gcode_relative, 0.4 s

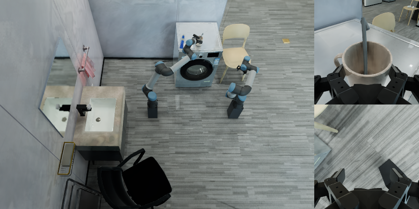R 331 -607 600, -2 1 -100, -68 -73 1, 85. L 615 -17 924, 65 -58 -49, -67 -75 0, 78. Camera -1782 527 3286, 51 0 -86, 1 -100 0

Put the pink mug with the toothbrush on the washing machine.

T2 G91 G1 X0.0 Y-0.2 Z-3.6 A0.0 B0.0 C0.0 S38.6
